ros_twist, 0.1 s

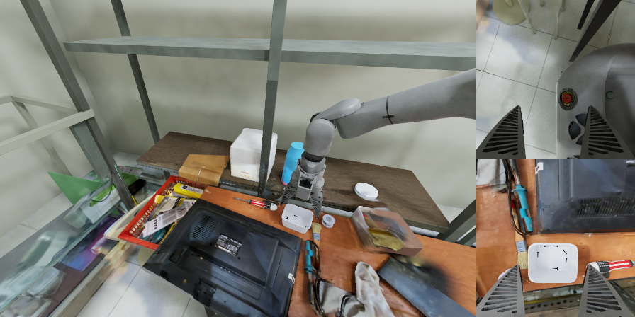R 511 -196 84, 0 0 -100, 44 90 0, 118. L 141 279 -213, 14 0 -99, 0 -100 0, 119. Base. Camera 49 26 657, 81 0 -59, 0 -100 0

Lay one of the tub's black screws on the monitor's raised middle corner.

right_twist: {linear: {x: -0.003, y: 0.000, z: 0.004}, angular: {x: 0.00, y: 0.00, z: 0.00}}
right_gripper: {position: 0.117}
left_twist: {linear: {x: 0.000, y: 0.000, z: 0.000}, angular: {x: 0.00, y: 0.00, z: 0.00}}
left_gripper: {position: 0.119}
cmd_vel: {linear: {x: 0.000, y: 0.000}, angular: {z: 0.00}}
